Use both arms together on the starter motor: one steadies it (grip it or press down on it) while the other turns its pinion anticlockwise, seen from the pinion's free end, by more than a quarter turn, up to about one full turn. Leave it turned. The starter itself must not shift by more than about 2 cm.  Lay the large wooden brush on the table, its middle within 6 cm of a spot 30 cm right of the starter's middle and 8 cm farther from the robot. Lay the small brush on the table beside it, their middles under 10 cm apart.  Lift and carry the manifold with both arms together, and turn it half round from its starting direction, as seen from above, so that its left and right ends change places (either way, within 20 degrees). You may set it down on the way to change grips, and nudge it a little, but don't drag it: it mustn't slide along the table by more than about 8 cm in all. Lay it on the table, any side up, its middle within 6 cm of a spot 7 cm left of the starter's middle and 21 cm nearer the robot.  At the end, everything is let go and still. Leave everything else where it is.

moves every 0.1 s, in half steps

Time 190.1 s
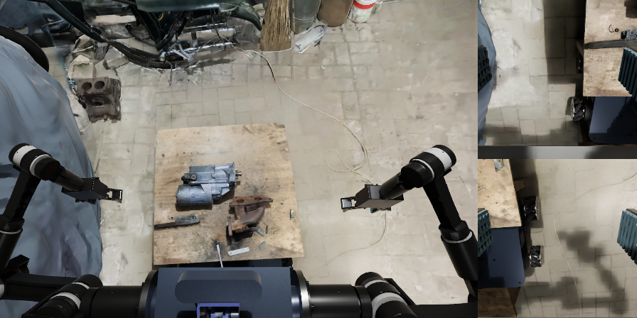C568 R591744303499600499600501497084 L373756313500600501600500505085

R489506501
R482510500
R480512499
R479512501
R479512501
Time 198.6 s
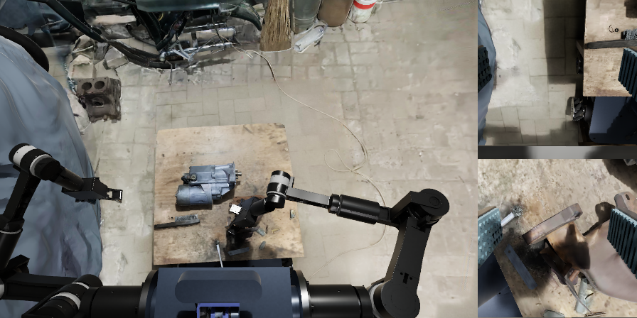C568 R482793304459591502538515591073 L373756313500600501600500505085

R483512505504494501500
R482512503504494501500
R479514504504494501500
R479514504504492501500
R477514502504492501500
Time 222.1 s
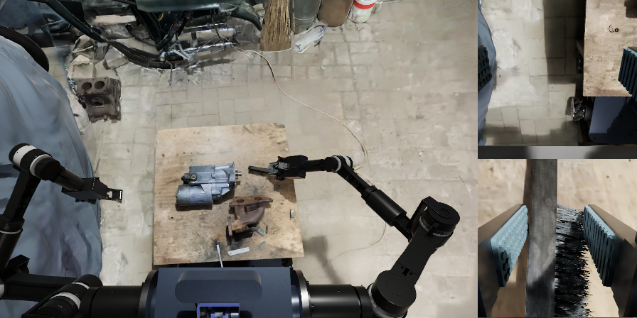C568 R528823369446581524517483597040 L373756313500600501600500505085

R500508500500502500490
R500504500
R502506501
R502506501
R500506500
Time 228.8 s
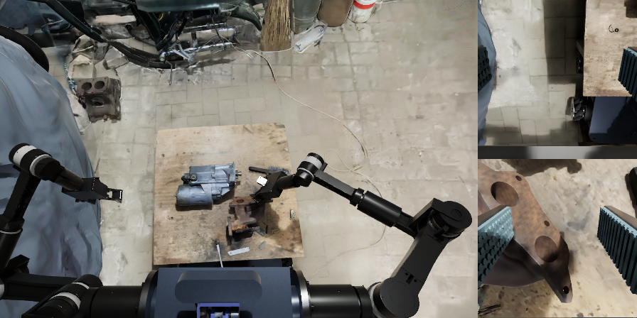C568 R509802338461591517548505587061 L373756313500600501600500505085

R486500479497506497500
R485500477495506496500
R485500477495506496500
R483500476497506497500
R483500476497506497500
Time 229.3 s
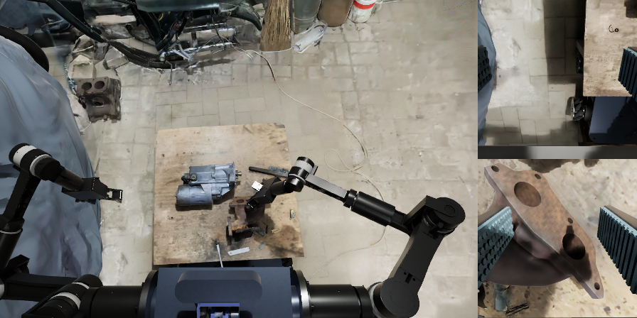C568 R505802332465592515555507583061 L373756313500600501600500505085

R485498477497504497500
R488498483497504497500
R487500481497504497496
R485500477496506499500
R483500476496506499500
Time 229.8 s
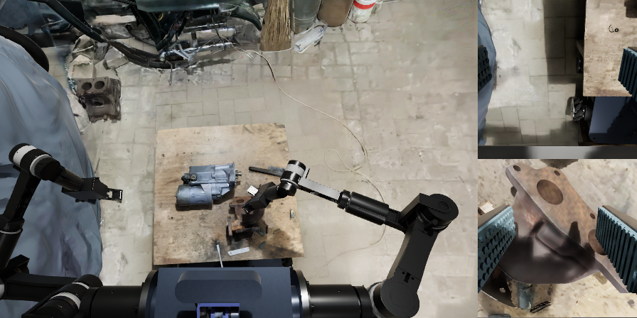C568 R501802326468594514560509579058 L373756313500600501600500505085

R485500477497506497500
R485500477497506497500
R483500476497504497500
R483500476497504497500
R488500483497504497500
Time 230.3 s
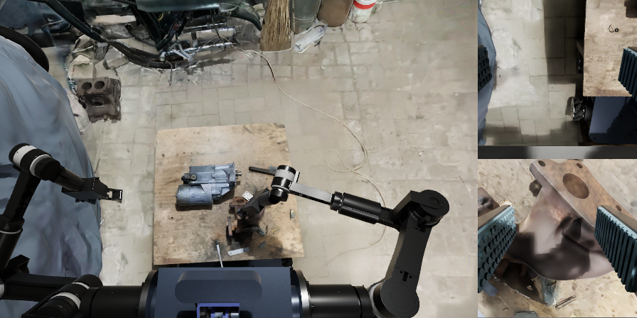C568 R497802319471595512564510576057 L373756313500600501600500505085

R490500481497506497500
R485500477497506497500
R483500476497504497500
R483500476497506497500
R485500477497506497500
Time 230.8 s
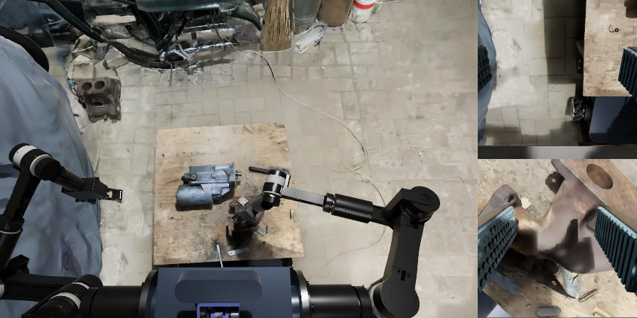C568 R493802313474596511569511571057 L373756313500600501600500505085

R485498477497506497500
R485500477497506497500
R487500481497504497500
R487500481497504497500
R485500477497506497500
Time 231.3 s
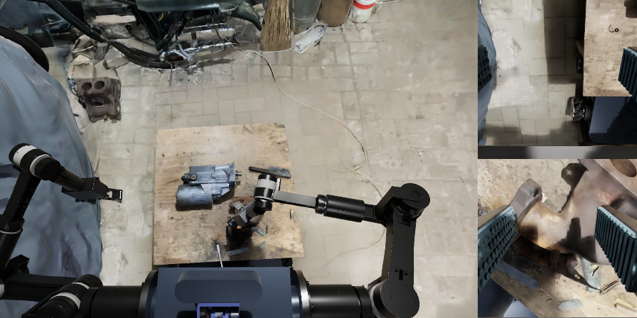C568 R489802308477597509574511567057 L373756313500600501600500505085

R485500475497506497500
R486500476498506496500
R485500477498506496500
R483500476497506497500
R483500476497506497500
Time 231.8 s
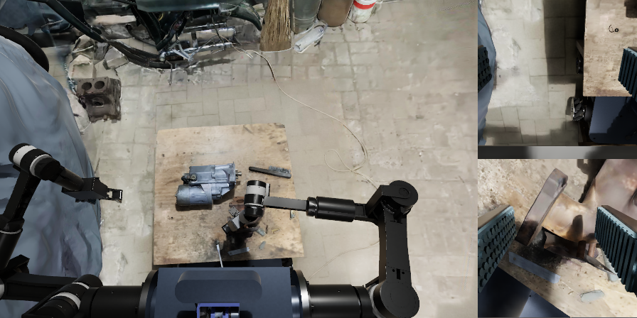C568 R485802302480598508578511561057 L373756313500600501600500505085

R487500481498504499500
R487500481498504499500
R486500479497506497500
R486500476497506497500
R486500476498506496500
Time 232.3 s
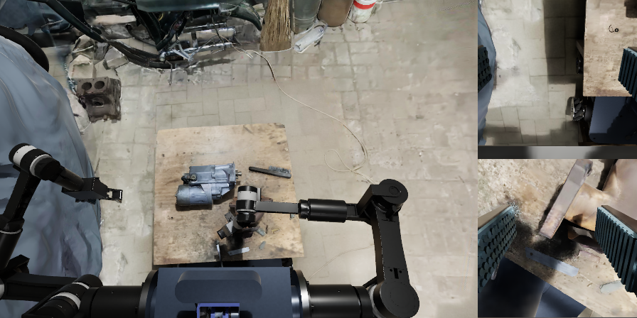C568 R482802296483598507582510556057 L373756313500600501600500505085

R483500476498506496500
R483500476497506497500
R483500476497508497500
R487500481497506497500
R488504480497504497500
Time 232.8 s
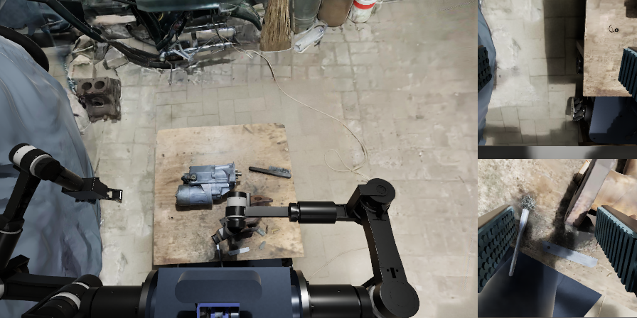C568 R478802291486599506586509551057 L373756313500600501600500505085

R486506479497506497500
R485508477498506496500
R485508477498506496500
R485508475497506497500
R486508476497506497500
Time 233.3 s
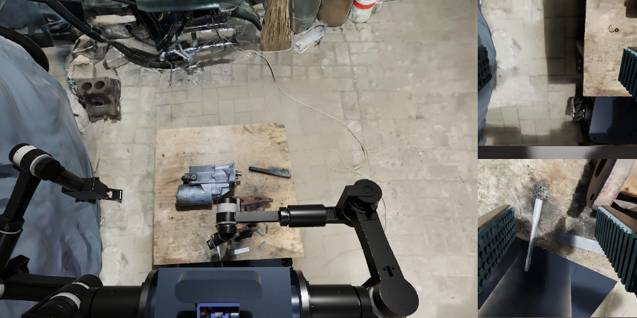C568 R474804285490599504589508545057 L373756313500600501600500505085

R485508477498506496500
R488506483
R491512485498504499500
R492520488497508497500
R493524487498508496500
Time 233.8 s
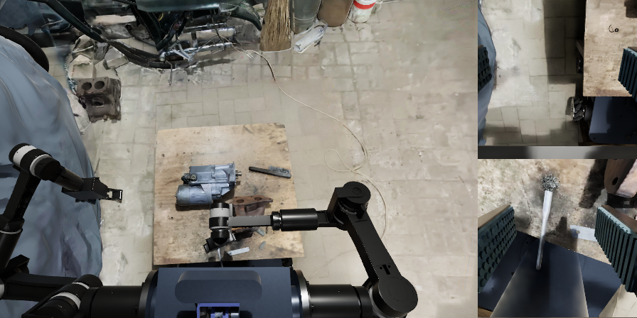C568 R471808281493600503592506539057 L373756313500600501600500505085

R493524487498508496500
R491524485497506497500
R493524487497506497500
R493522487498508496500
R495516491
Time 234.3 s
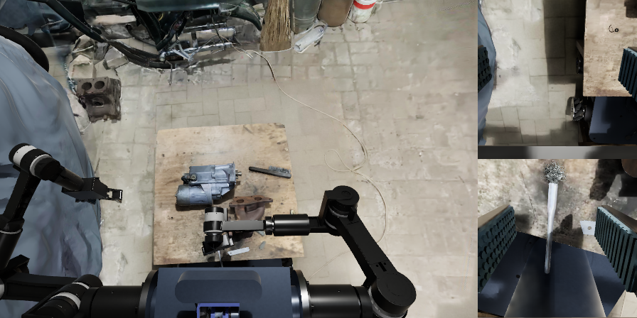C568 R470814278496600501595503532057 L373756313500600501600500505085

R495516493498502499500
R498518496
R500518497498504499500
R500516497
R498514496
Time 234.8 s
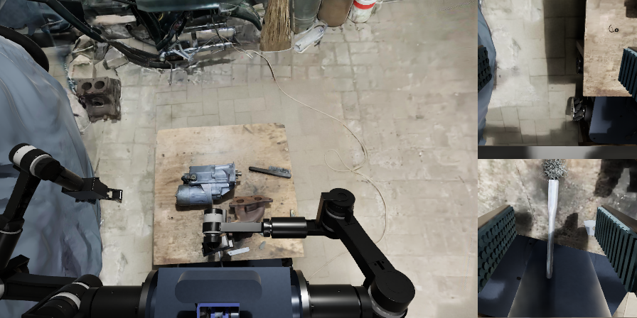C568 R469818277497600500595502530057 L373756313500600501600500505085

R497512497498502499500
R498512499
R498510499501502498500
R500510497
R500508497498502499500
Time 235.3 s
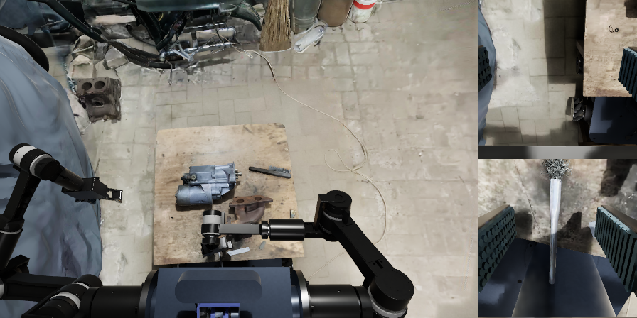C568 R469821277498600501596502529057 L373756313500600501600500505085

R500508500
R500508500
R500506497
R498506499
R498506499500502500500
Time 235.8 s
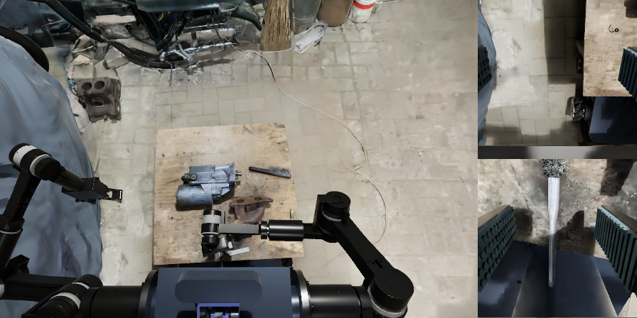C568 R469823277499600500596501527057 L373756313500600501600500505085

R498504499
R498504499
R500504500
R500504500
R500506500498502499500
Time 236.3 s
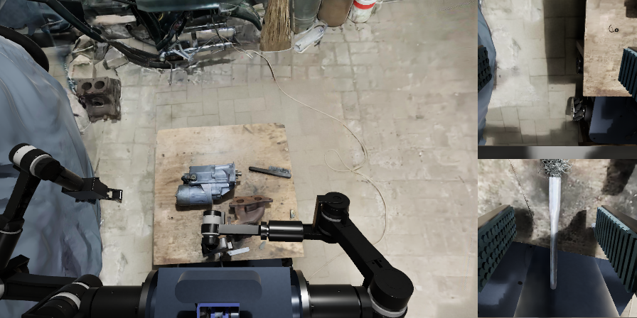C568 R469824277499600500596501526057 L373756313500600501600500505085

R498506499
R498504499
R500504497
R500504500
hold
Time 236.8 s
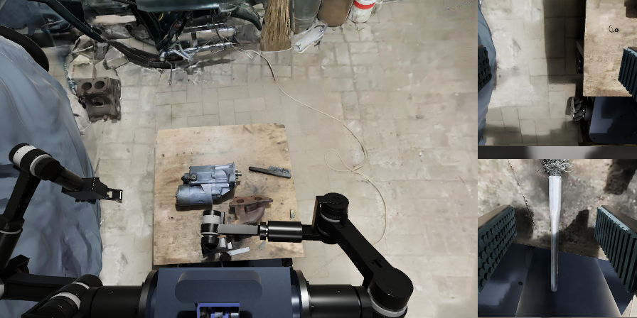C568 R469825276500600499597501526057 L373756313500600501600500505085

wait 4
R500506500
R500512500
R500512500
R500508500
R500508500
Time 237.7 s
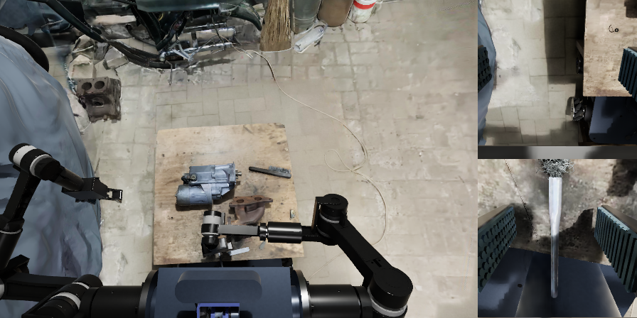C568 R469828276499600499597501526057 L373756313500600501600500505085

R499508502
R499506502
R500506500
R500506500
R500506500
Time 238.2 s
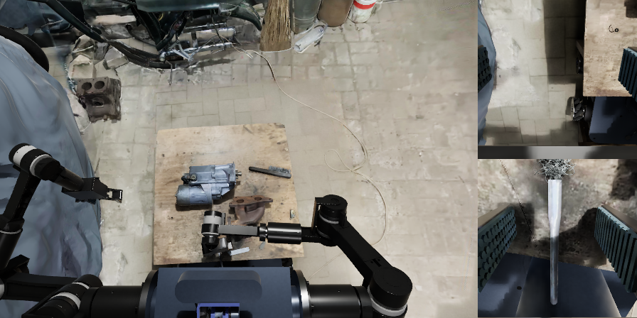C568 R469830276500600499597501526057 L373756313500600501600500505085

R500504500500502500500
R500504500
hold
R500504500
R499504502
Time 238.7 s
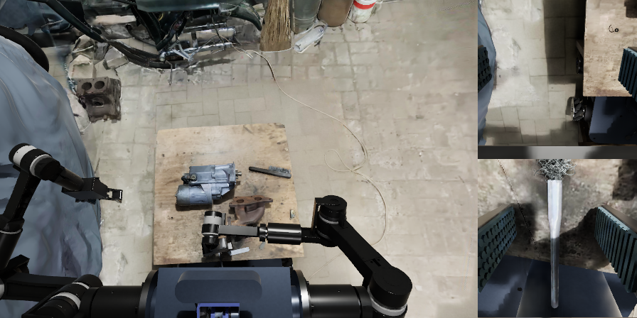C568 R469831277499600499597501525057 L373756313500600501600500505085

R500504500
R500506500
R500506500
R500504500
R500504500
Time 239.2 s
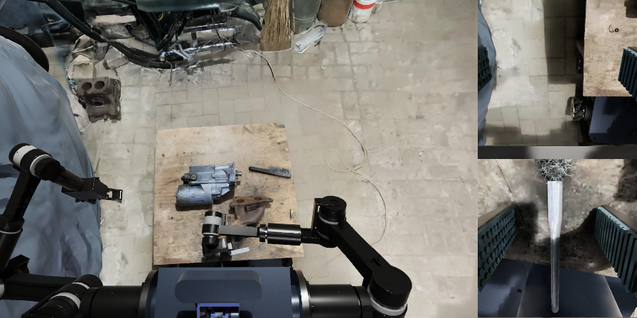C568 R468832277499600499597501525057 L373756313500600501600500505085

R500502500500500500460
R500500500500500500460
R500500500500500500460
R500498500500500500474
R500496500500500500492
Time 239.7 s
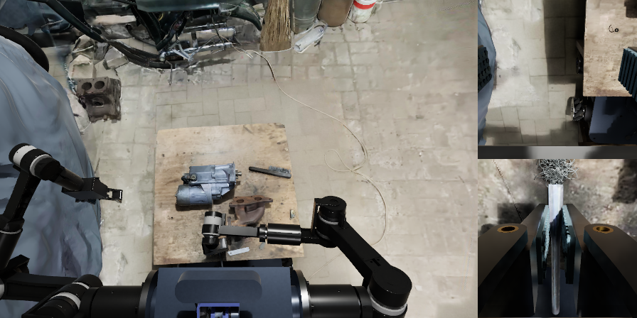C568 R469832277500600499597500525009 L373756313500600501600500505085

R500498500500500500492
R500500500500500500492
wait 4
R503488503 L500500500500492500500
R503478505 L500500500500484500500
R504474508 L500500500500484500500
R505474507 L500500500500484500500
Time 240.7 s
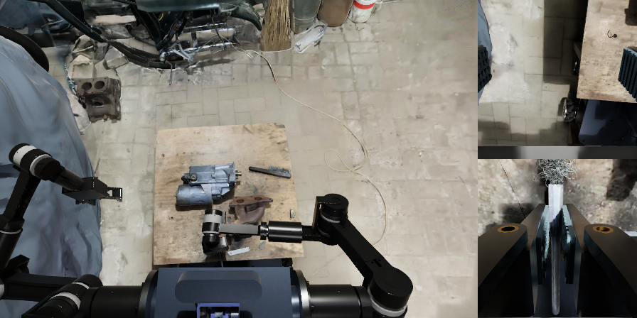C568 R469827277499600499597501525009 L373756313500600501599500516085

R505474507 L500500500500484500500
R503482505 L500500500500490500500
R504482508501496498492 L500500500500490500500
R504476508500494500492 L500500500500488500500
R504472508500494500492 L500500500500490500500
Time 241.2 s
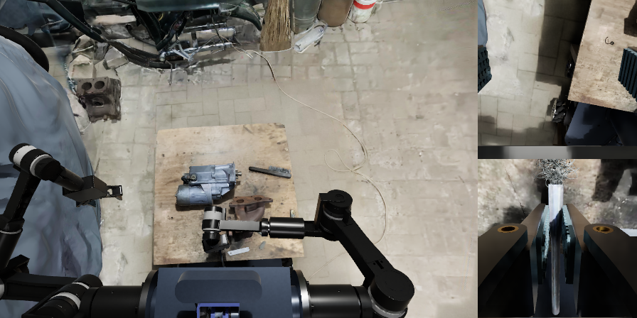C568 R470821279499600499596501528009 L373756313500600501596500528085

R506474508500494500492 L500500500500490500500
R505474509500494500492 L500500500500488500500
R505474509500494500492 L500500500500488500500
R504474508500494500492 L500500500500488500500
R505476507500494500492 L500500500500490500500
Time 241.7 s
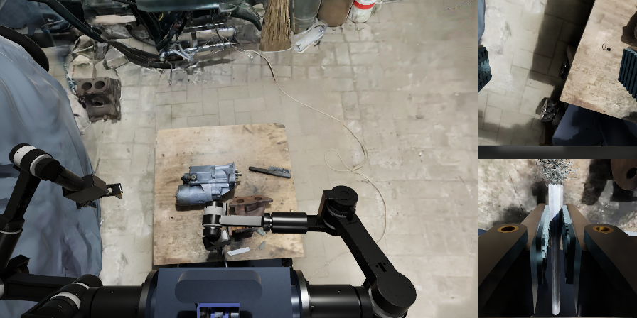C568 R471814281499600499594501533009 L373756313500600501592500538085

R507478511502494501492 L500500500500490500500
R509478515500494500492 L500500500500488500500
R510478516501494498492 L500500500498490499500
R510478516501494498492 L500500500500490500500
R510478516500492500492 L500500500500488500500
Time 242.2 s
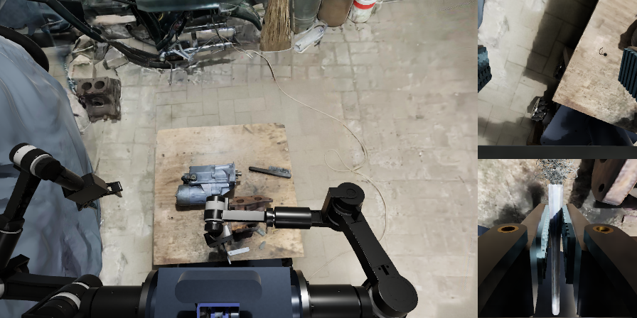C568 R474808284500600499592500539009 L374756313500600501588500548085

R509478518500492500492 L500500500500488500500
R509480518500494500492 L500500500500488500500
R510482513500496500492 L500500500500490500500
R512488517500494500492 L500500500500490500500
R514490521500492500492 L500500500500490500500
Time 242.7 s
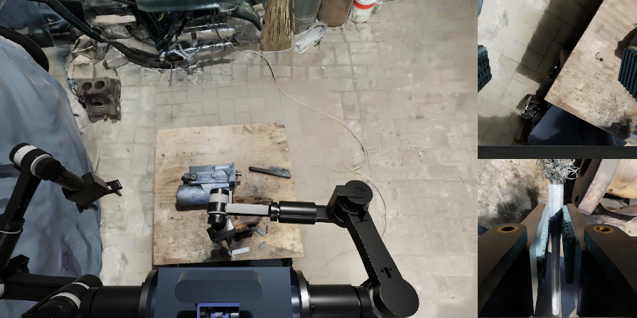C568 R477804289500600499589500546009 L374756313500600501582499557085

R515490523500494500492 L500500500500490500500
R514492524502494501492 L500500500500488500500
R514492524502494501492 L500500500500488500500
R515492523500494500492 L500500500500488500500
R515492523500494500492 L500500500500488500500
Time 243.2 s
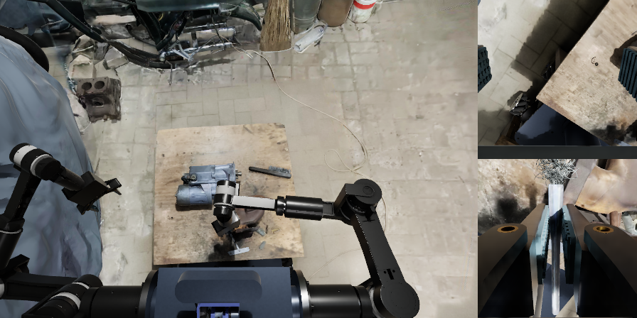C568 R481802295500600499586501551009 L374756313500600501575499566085

R512492520500494500492 L500500500500490500500
R512496520500494500492 L500500500500490500500
R515498523500494500492 L500500500500490500500
R517500524500494500492 L500500500500490500500
R515500525500494500492 L500500500500488500500
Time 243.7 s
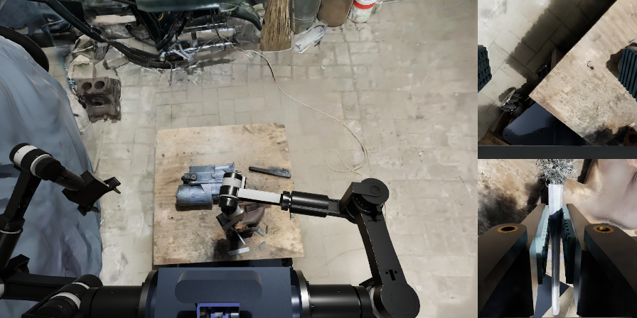C568 R484801300500600499582501557009 L374756313500600501567499574085

R514500524500494500492 L500500500498488499500
R515500523500494500492 L498500499498490499500
R515500523500494500492 L500500500500488500500
R514500521500494500492 L500500500500490500500
R514500521500494500492 L500500500500490500500
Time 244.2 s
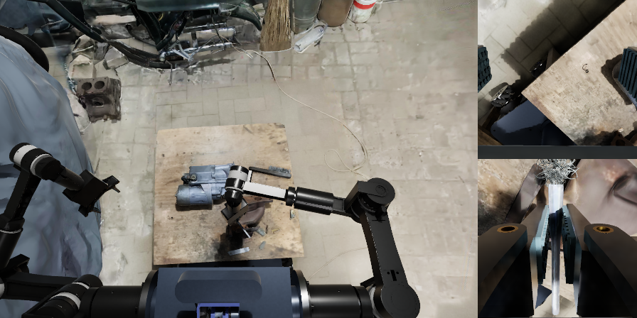C568 R488801306500600499579501562009 L374756313500600501560499580085

R515500523500494500492 L500500500500488500500
R515500525500494500492 L500500500500490500500
R514498524500494500492 L500500500500488500500
R515498523500494500492 L501500498500488500500
R517500524500494500492 L500500500500490500500
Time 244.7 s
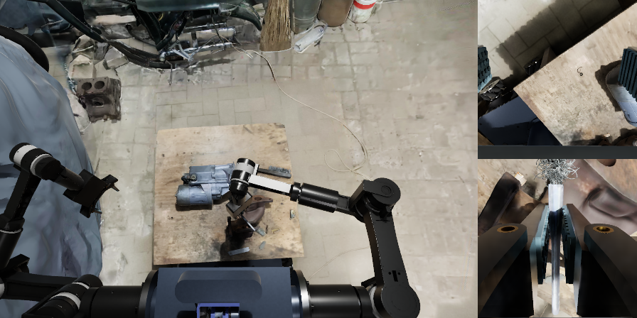C568 R492801312500600499574501567009 L374756313500600501550499587085

R517500524500494500492 L500500500500490500500
R514500521 L500500500500490500500
R514500521500496500492 L500500500500490500500
R514500524500492500492 L500500500500488500500
R514500524500492500492 L500500500500488500500
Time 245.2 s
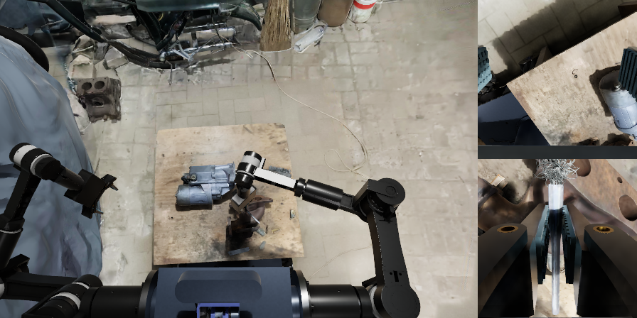C568 R496801318500600499570501571009 L374756313500600501541499591085

R515500523500494500492 L500500500500488500500
R515500523500494500492 L500500500500488500500
R515500523500494500492 L500500500500490500500
R515500523500494500492 L500500500500490500500
R514500521 L500500500500490500500
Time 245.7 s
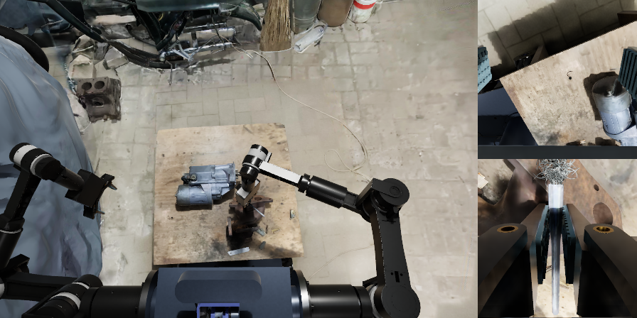C568 R500801325500600499565501576009 L374756313500600501530499595085

R514500521500494500492 L500500500500490500500
R514500524500492500492 L500500500500488500500
R514500524500494500492 L500500500500488500500
R515500523500494500492 L501500498500490500500
R515500523500494500492 L500500500501488498500
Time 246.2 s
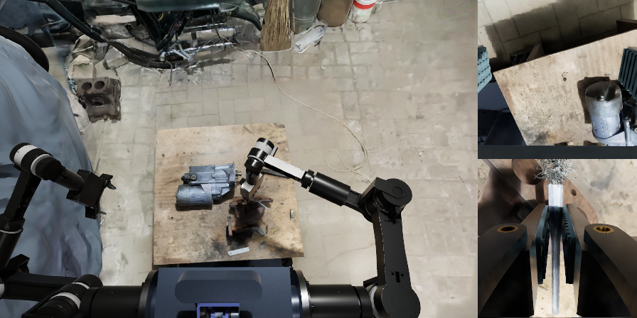C568 R504801331500600499560501580009 L374756313500600501519499598085

R515500523500494500492 L500500500501488498500
R514498524500494500492 L500500500500490500500
R514498521500494500492 L500500500500490500500
R514502521500494500492 L500500500500490500500
R515504523500494500492 L500500500500488500500
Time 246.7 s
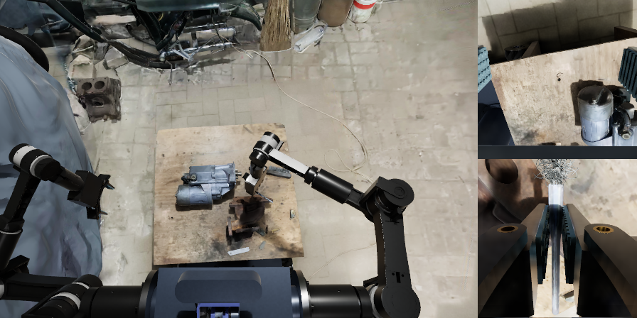C568 R508801337500600499554501584009 L374756313500600501508499600085

R515502523500494500492 L500500500500488500500
R515502523500494500492 L500500500498488499500
R515504523500494500492 L500500500498488499500
R515504523500494500492 L500500500500490500500
R514502524500494500492 L500500500500490500500
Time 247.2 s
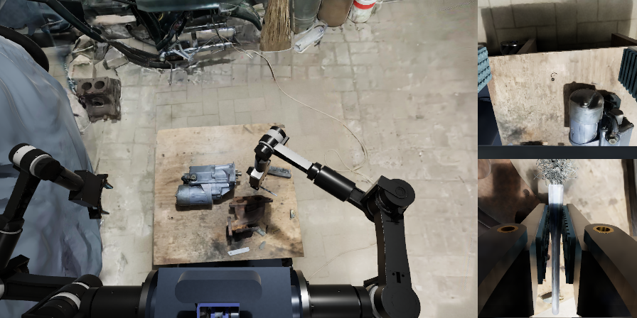C568 R512802344500600499549501587009 L374756313500600501497499600085

R514502521500494500492 L500500500500490500500
R512508517500494500492 L500500500500490500500
R512516517500494500492 L500500500500488500500
R510518519500494500492 L500500500500488500500
R510518519500494500492 L500500500500488500500
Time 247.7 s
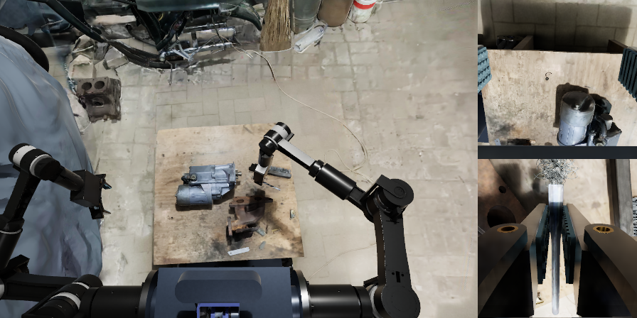C568 R515804349500600499544501590009 L374756313500600501487499599085

R512518517500494500492 L500500500500488500500
R512518517500494500492 L500500500500490500500
R512516517500494500492 L500500500500488500500
R510514513500494500492 L500500500500490500500
R505518509500494500492 L500500500500492500500
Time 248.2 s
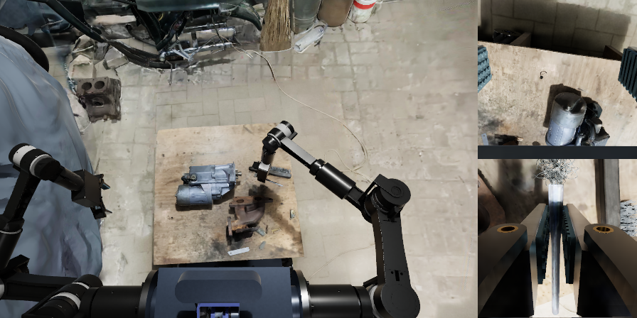C568 R518809353500600499538501593009 L374756313500600501476499597085

R503524505500494500492 L500500500500490500500
R503528505500494500492 L500500500500488500500
R503528505500494500492 L500500500500488500500
R503526505500494500492 L500500500500488500500
R503526505500492500492 L500500500500488500500
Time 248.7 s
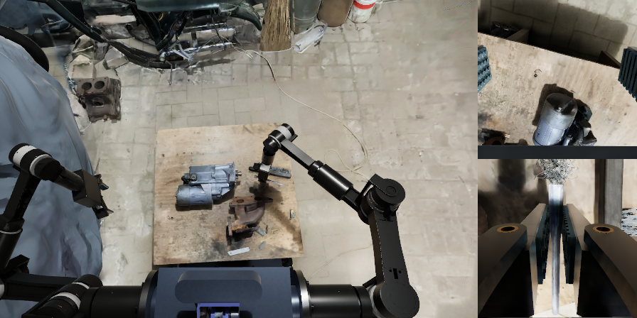C568 R519816355500600499532501595009 L374756313500600501464499593085

R503526505500492500492 L500500500500490500500
R503524503 L500500500500490500500
R503522503500496500492 L500500500500488500500
R502520504500494500492 L500500500500488500500
R502518501 L500500500500488500500
